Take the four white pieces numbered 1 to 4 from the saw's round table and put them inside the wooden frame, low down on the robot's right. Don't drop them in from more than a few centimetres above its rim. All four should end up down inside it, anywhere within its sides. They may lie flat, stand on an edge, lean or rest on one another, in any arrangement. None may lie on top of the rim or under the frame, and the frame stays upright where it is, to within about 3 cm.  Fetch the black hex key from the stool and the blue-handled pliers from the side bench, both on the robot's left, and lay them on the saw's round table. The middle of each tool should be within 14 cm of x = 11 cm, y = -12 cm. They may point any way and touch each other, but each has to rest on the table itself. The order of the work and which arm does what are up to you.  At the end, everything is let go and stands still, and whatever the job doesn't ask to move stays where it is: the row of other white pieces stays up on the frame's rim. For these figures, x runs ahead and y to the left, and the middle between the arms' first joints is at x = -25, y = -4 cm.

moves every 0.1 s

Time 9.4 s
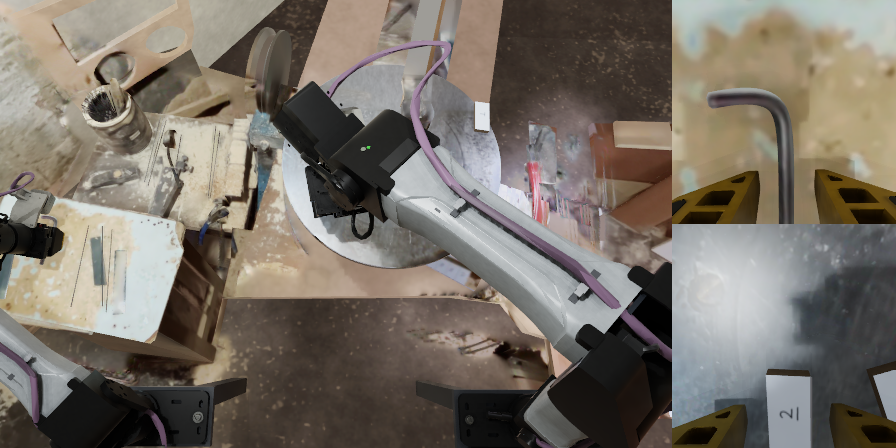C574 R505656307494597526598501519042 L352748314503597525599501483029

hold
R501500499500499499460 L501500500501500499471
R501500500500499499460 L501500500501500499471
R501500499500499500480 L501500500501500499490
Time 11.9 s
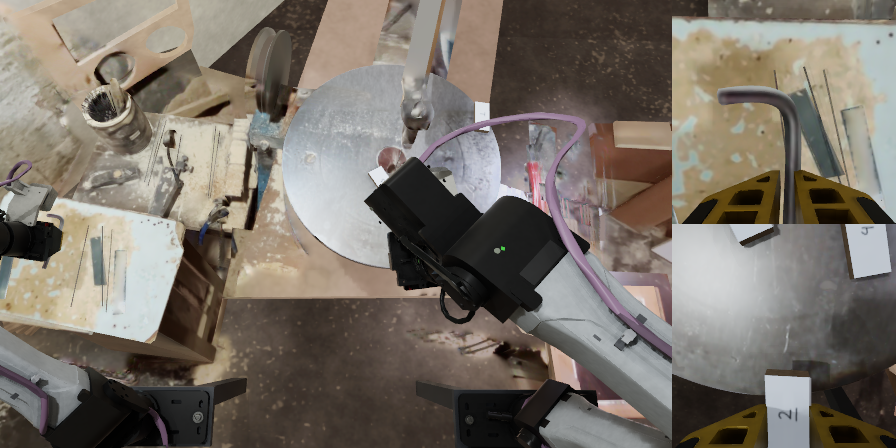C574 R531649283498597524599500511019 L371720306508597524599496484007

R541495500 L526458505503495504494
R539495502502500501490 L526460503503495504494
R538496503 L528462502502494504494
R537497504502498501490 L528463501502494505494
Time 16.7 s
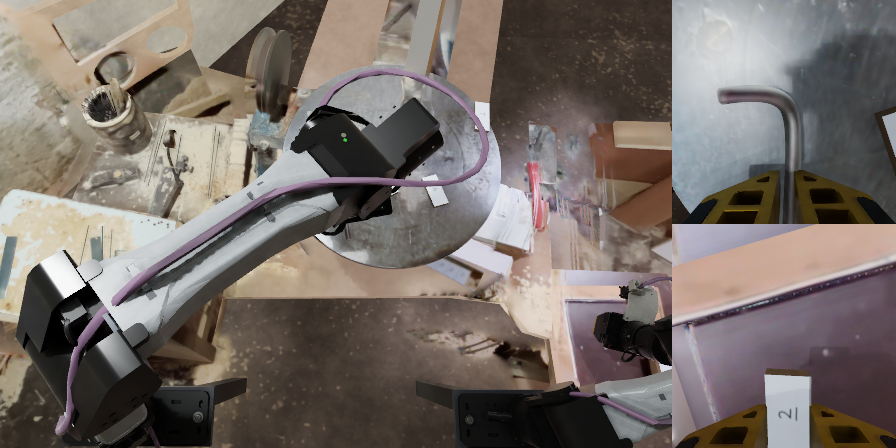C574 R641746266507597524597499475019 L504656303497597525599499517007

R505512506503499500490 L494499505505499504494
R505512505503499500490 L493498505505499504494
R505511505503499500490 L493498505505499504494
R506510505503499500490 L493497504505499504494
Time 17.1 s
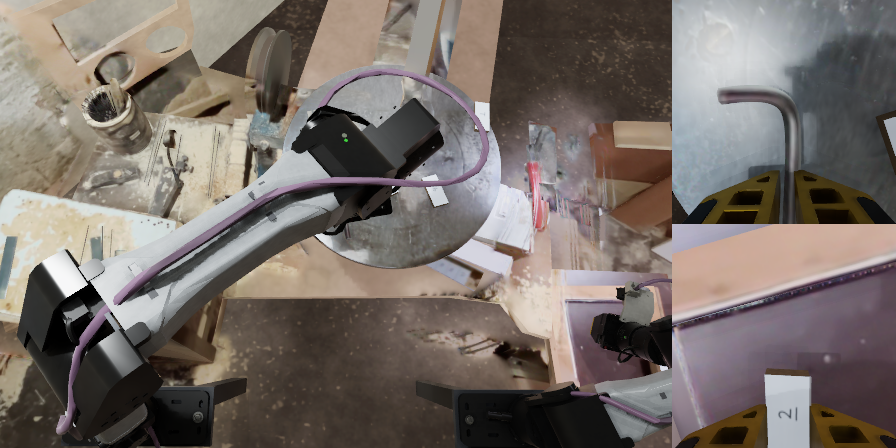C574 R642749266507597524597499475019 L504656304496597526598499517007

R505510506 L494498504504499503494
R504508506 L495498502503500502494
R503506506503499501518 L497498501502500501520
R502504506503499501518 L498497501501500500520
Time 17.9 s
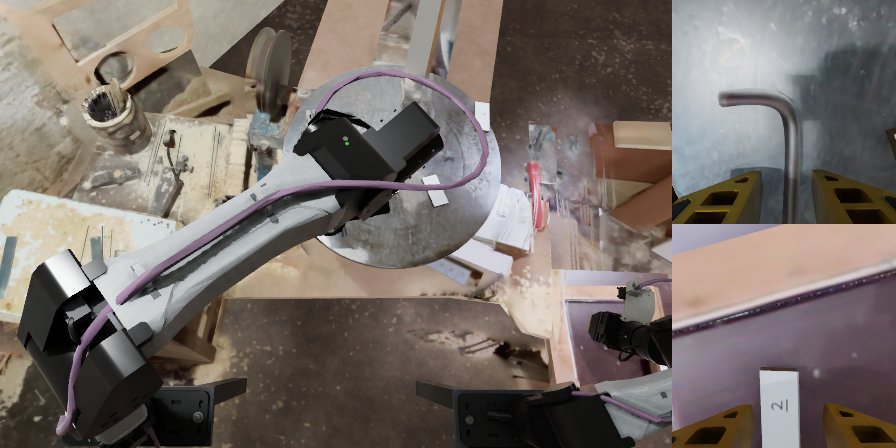C574 R644751267508596525597498475036 L503657305493595529598502518026

R497502502 L500496499
R496501500 L500497499
R498501500
hold
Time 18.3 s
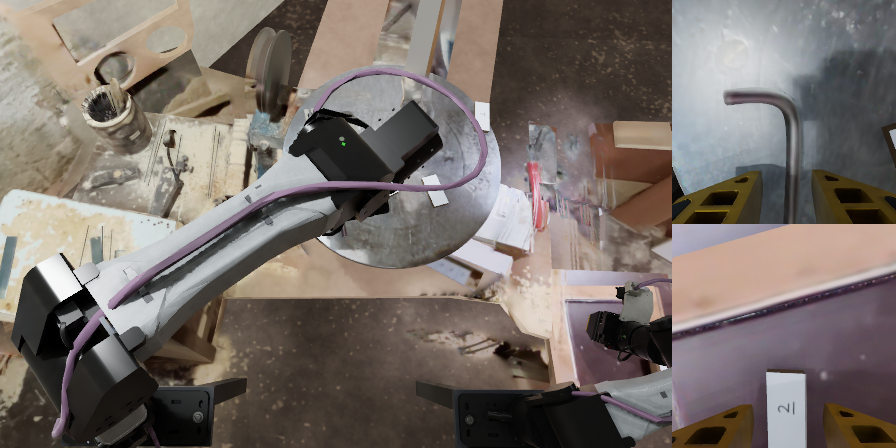C574 R643752267506596526597500475036 L503656305494595530598501518026

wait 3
R501488500 L501497499
R501476500 L501493499
R499463501 L500485499
R504450505502500497500 L500478499
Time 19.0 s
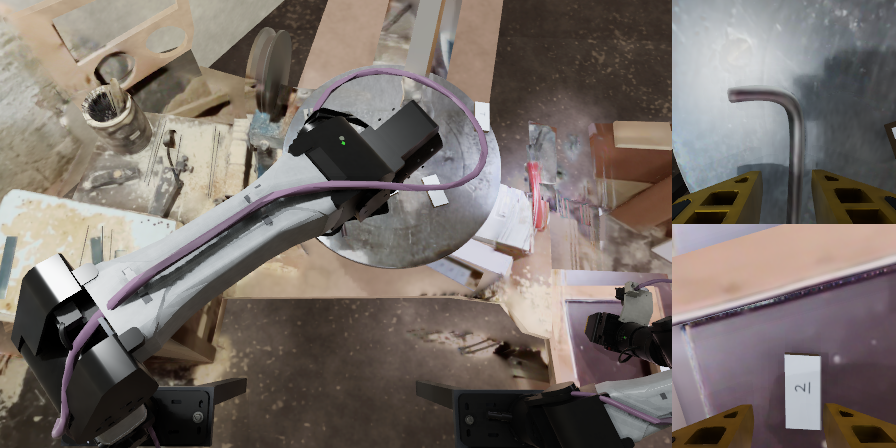C574 R640747266503597525597503475036 L503654305493595530598501518026

R502448511504499496500 L495471497
R496451515505498496500 L488468495
R487455517505497497506 L475474494499502500500
R481458519505497498506 L468479496499504500500
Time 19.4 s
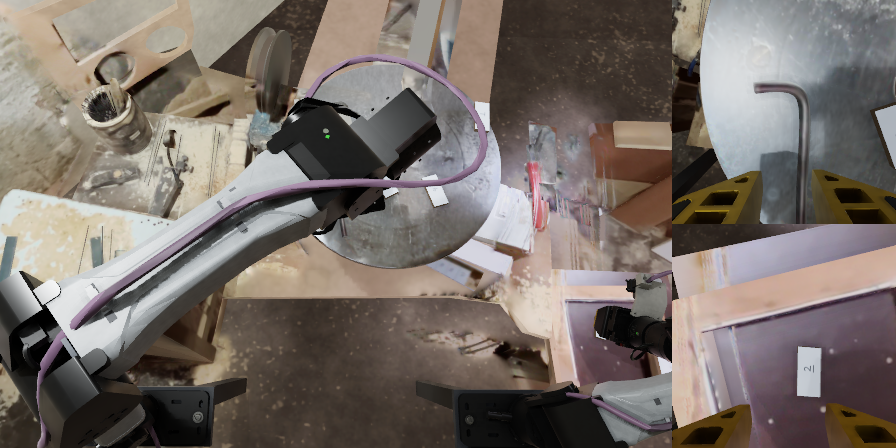C574 R638735269505596528598501478038 L501647303495595531598500518026

R481458519506497498500 L461488499498506501526
R483457520507498497500 L459497500497507502526
R484457520508498497500 L463507503497509502514
R483457521508498498500 L467513504497510501500
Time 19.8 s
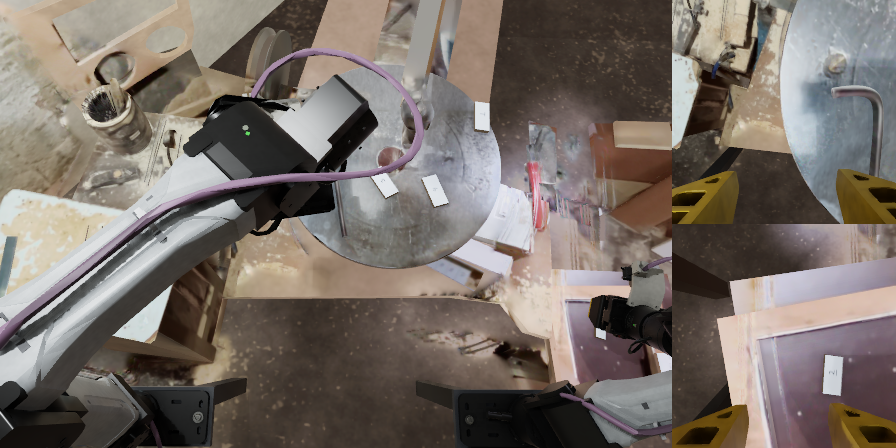C574 R630722274505594534599500485041 L485645302494595529599502515051

R482458521508498498500 L472518507498511500500
R480458521508498499500 L476520510499512499500
R478459519508498499500 L479522512500512498500
R477460519509498500500 L481523513501512497500
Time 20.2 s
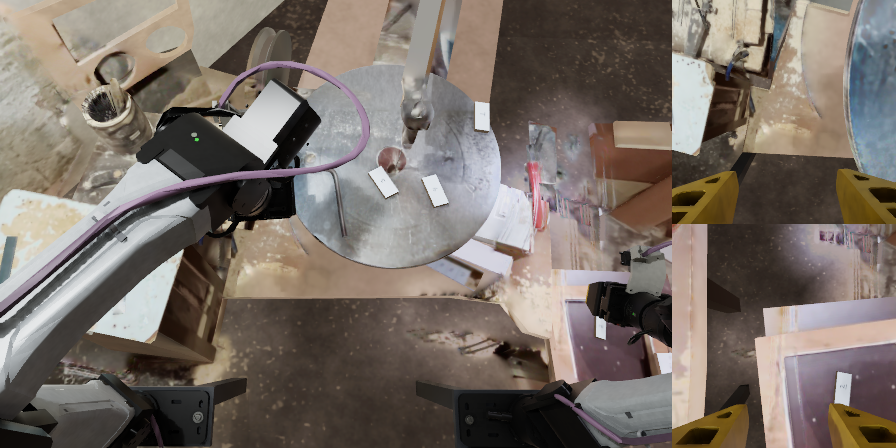C574 R623710280505591540599500490041 L474652303494596527600504508052

R477461518509497500500 L483524514501512497500
R476461518509497500500 L485524515501513497500
R476461519509497500500 L486525516502513497500
R474461518509497500500 L486526516502513497500
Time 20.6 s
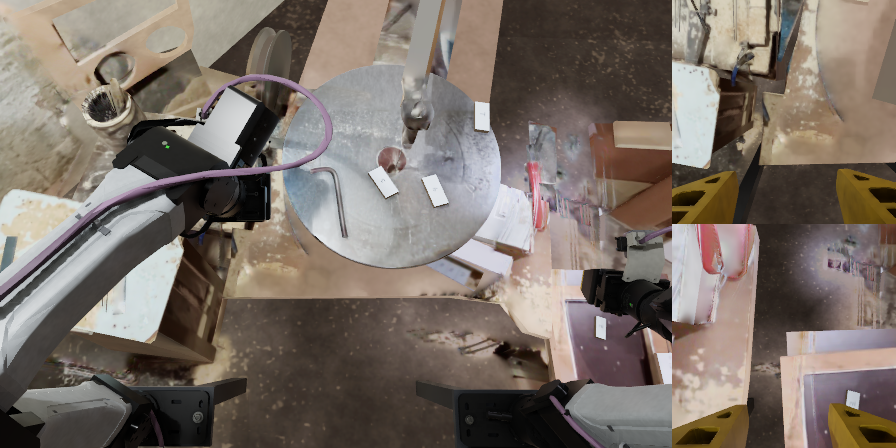C574 R616699285503588548600499496041 L466661305497597525600504500052

R473462518509497501500 L486527516502514497500
R472462517508497502500 L487526518503514496500
R473463516508497502500 L488526518503514497500
R473464515508498502500 L488528518502514497500
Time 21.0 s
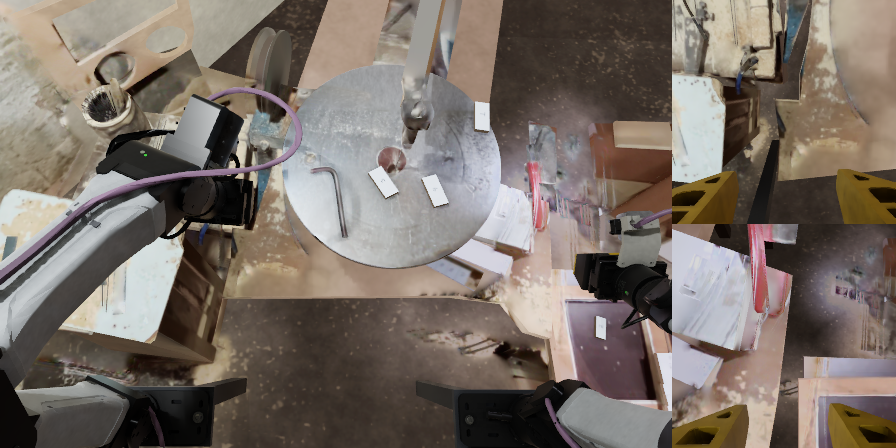C574 R609689290500584554600499502041 L460669307499597525600503492052

R472463515508498502500 L488531518502514497500
R472464515508498503500 L487534517501514498500
R472464515508498503500 L487537516500514498500
R473463516509498503500 L487536517500514498500
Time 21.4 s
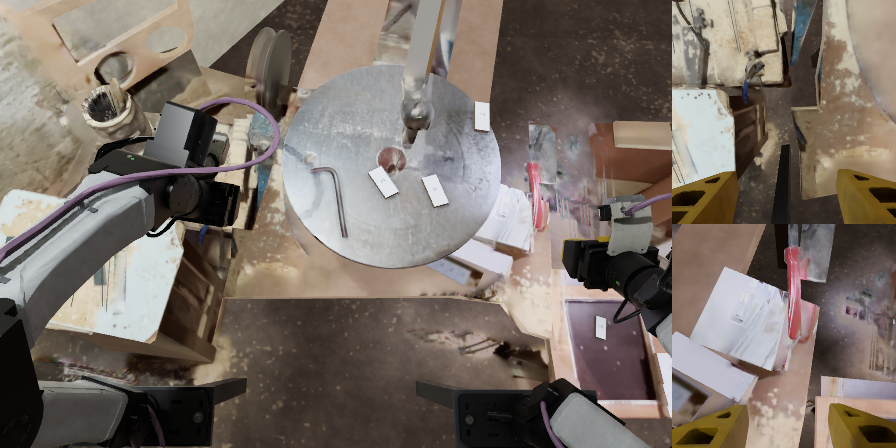C574 R598678295495580560600500508041 L453679311502597525598503482052

R474461518509498502500 L488535517501514498500
R475458519510499501500 L487535516501514498500
R476457520510499501500 L488535515501514498500
R476458519510500500500 L487535515501514498500
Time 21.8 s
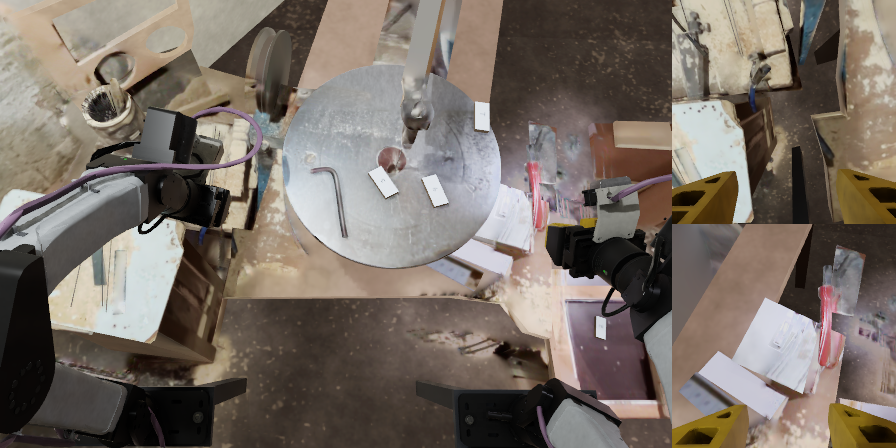C574 R588669299489575565599502515041 L447689314504597523596502472052

R477459519510501500500 L487536515501514498500
R476459518510501500500 L487537514500514498500
R477459518510502500500 L487537514500514498500
R476459517511502500500 L487537514500514498500
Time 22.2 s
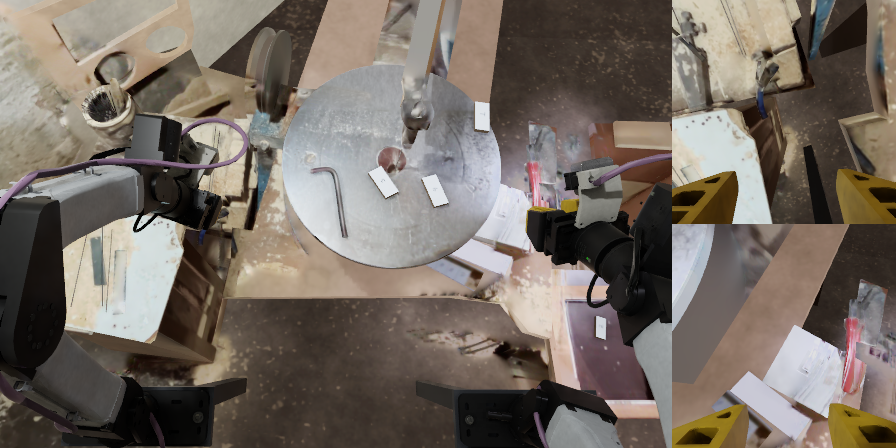C574 R578661303484572568598502521041 L442699316506598521593502464052

R474460517511503500500 L488536515501514497500
R472462515512503500500 L488535517502514497500
R471463515512504500500 L489534520503513497500
R470465513513504501500 L490535520503513497500
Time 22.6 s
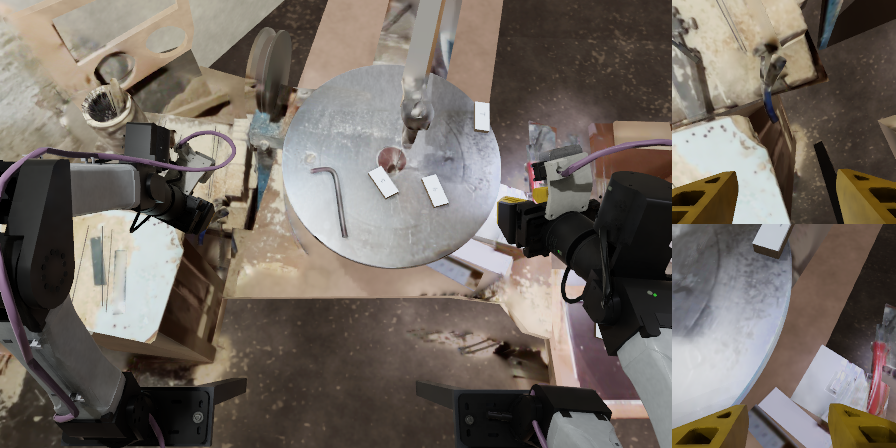C574 R564655305479569569596502527041 L436711317508598518589501454052

R470465514514505501500 L490536519503513498500
R469467513515505502500 L492537517503512498500
R468468512515506502500 L492538516502512497500
R467470509516506503500 L497540515502511497500
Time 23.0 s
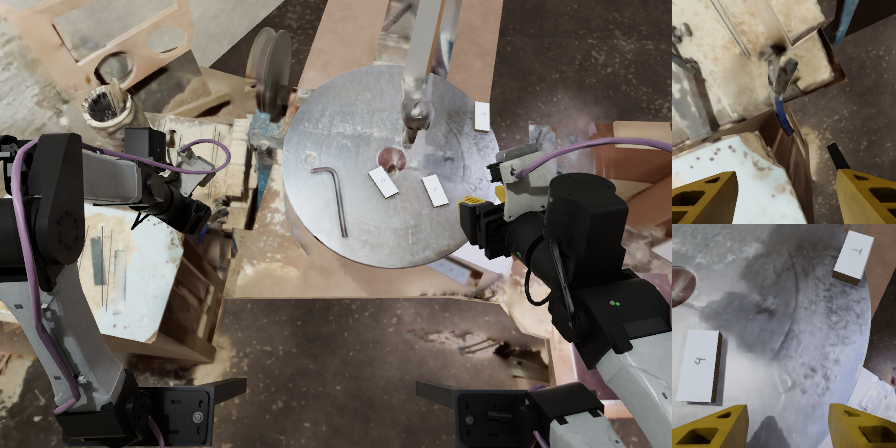C574 R552653305476567570595501532041 L432721320509598517585501447052

R467472507516506504500 L500541514502510497500
R468476505516507505500 L503542511502510497500
R469481503515507505500 L504542509501509497500
R482483505512508505500 L504530507501507497500
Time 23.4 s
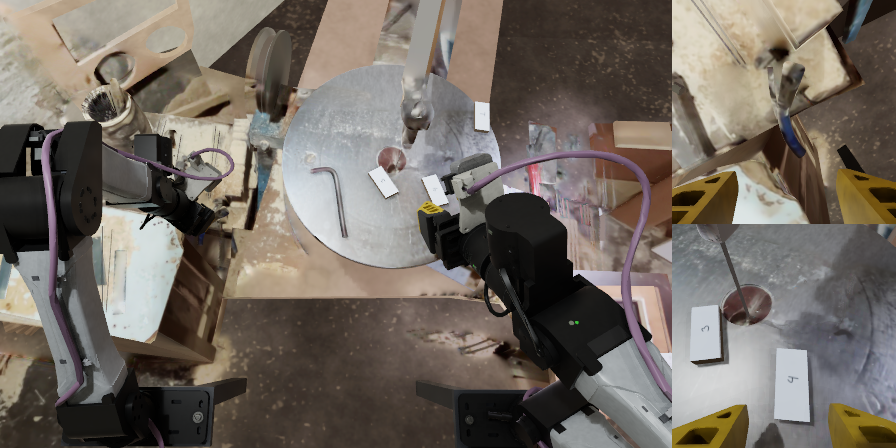C574 R537651302472561574593499536041 L432734323510598516580502440052

R485485506511509505500 L504528507502506497500
R486486506510509505500 L505526506502505497500
R482487504510507505500 L505530506501504496500
R488486505509507505500 L505525501500504496500
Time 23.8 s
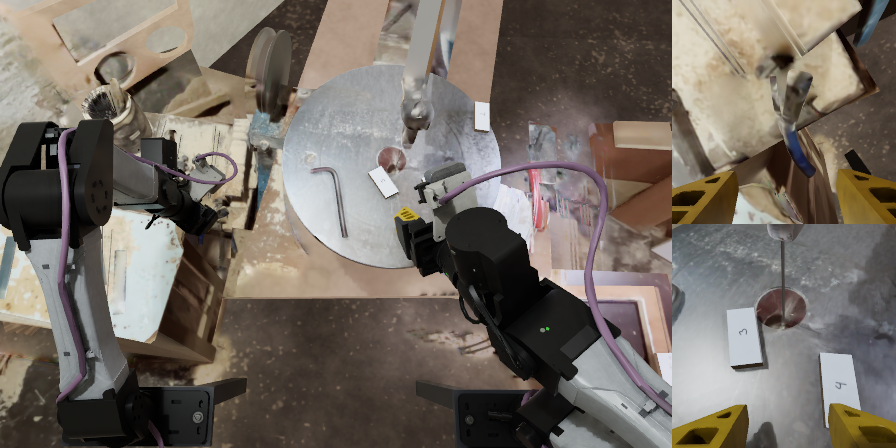C574 R531652301472560575593498536041 L432739325510598517579503439052

R492485506509508506500 L505522500500503496500
R493485505509508506500 L505519500500503497500
R491486504508507506500 L505520501500502497500
R493486505508507505500 L505520500500502497500
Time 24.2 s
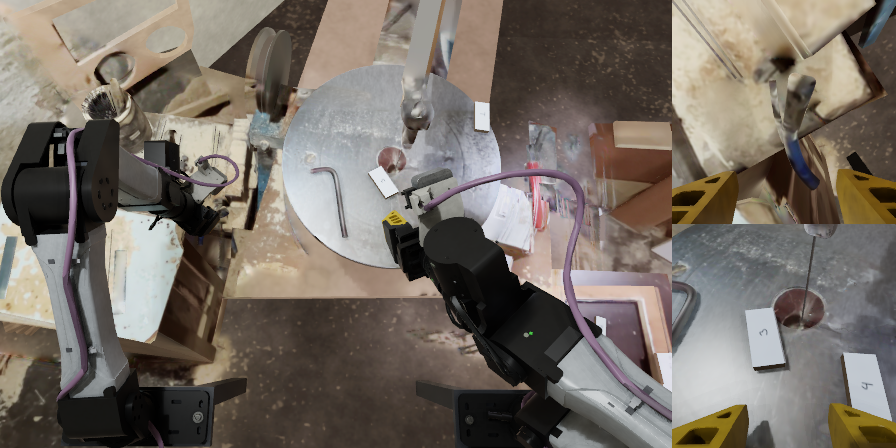C574 R527652300473559576594498535041 L432743326510598517578503438052

R494486505507507505500 L505519498499502497500
R494485506508506506500 L504518498499502497500
R493483506508506506500 L504518499499502497500
R493482506508506507500 L505518498499502497500
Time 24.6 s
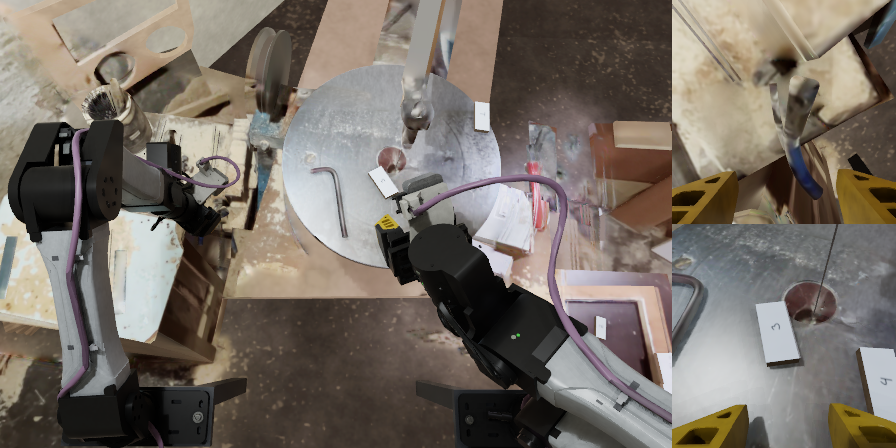C574 R525654299475559576594497534041 L432745326510598517578503438052

R495482507508506506500 L504516497499502497500
R497481508508506507500 L505513496499502497500
R499480509508505507500 L505511496499502497500
R499479509508505507500 L505511496499502497500
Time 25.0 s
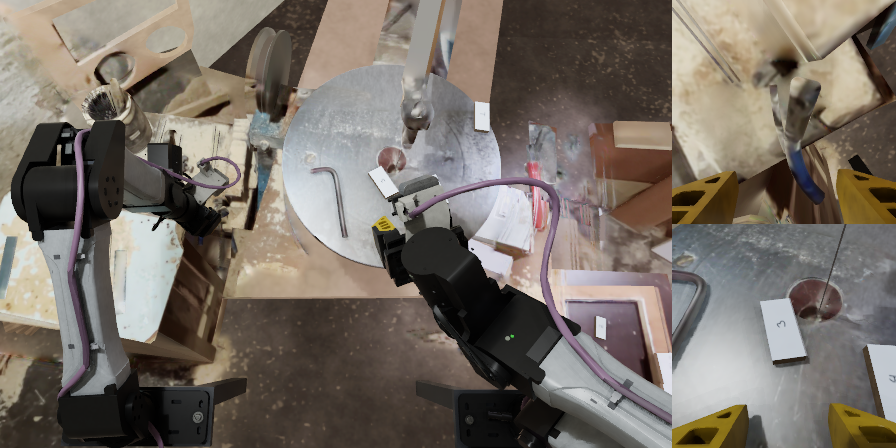C574 R524654298475559576594497533041 L432747326510598517578503438052

R499480508508505507500 L505511496499502497500
R499480508508505507500 L505511496499502497500
R499482507507504506500 L504509496499502497500
R499485504505503504500 L503506497499502497500
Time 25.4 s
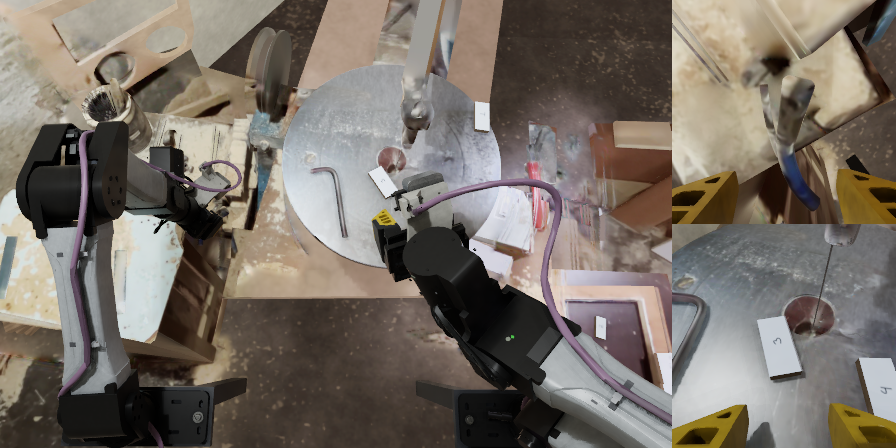C574 R524651300476555580595499530041 L433749325512598516578501437052

R499489502503501503500 L502502500
R499494501
R499497501
hold
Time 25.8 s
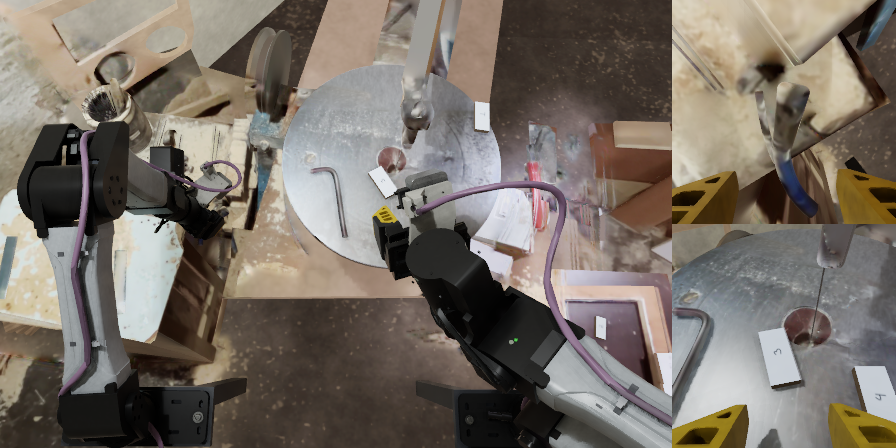C574 R524650300475553581596500529041 L433749326514598516577500436052

hold
hold
R496503507 L499508499500498501500
R494507512 L500516499
R493508511 L499515499500497501500
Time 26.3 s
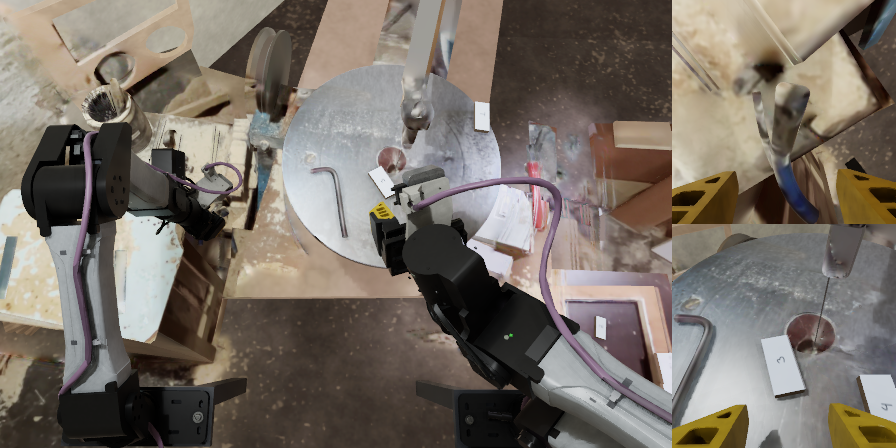C574 R523650302476553582596500528041 L433752325514598516577499436052

R493510512 L499515501500497502500
R493508511 L499512504500497502500
R493508512 L499511507501497502500
R494508510500497499500 L499511505501497502500
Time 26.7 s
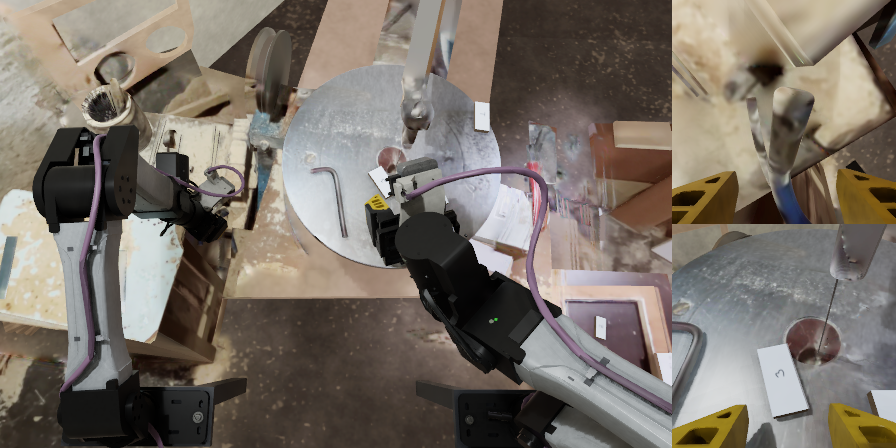C574 R522652305476553581596501528041 L434756326514598516577499436052

R494507509500497499500 L499509502500497502500
R494506508500497499500 L499509502500497502500
R494506508500497499500 L499508503500497502500
R495507508500497499500 L499509503500497502500
